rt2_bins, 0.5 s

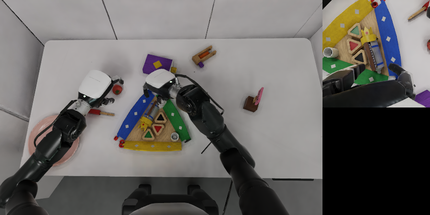R 432 42 81, -28 18 -94, 71 70 -8, 48, tips -13 118 172, -10 189 169, -14 119 104, -35 126 109, -55 129 107. L 466 175 101, 22 -25 -94, 81 -49 32, 59, tips 4 110 177, 2 192 172, 10 120 106, 31 124 110, 49 127 105. Camera 150 -7 849, 32 2 -95, -2 -100 -3

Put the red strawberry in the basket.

0 128 128 128 128 128 128 108 128 128 128 128 128 128 128 128 128 128 128 128 128 128 128 146 138 110 132 183 158 69 128 127 128 128 129 128 128 128 128 128 128 128 128 128 128
